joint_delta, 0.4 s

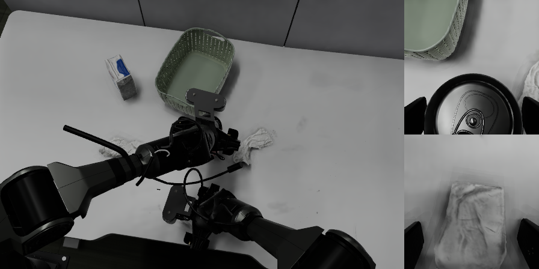R joints 54 109 -52 10 26 -36, 177 -18 13, 3 24 -97, 99 -15 -1, 80. L joints -46 115 -82 30 44 -62, 356 -19 113, 49 -6 -87, -13 -99 -1, 80. Camera 35 -51 943, 35 5 -93, 15 -99 0

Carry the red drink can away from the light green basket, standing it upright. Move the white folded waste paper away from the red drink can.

R498501504507499492494 L500500500500500500494
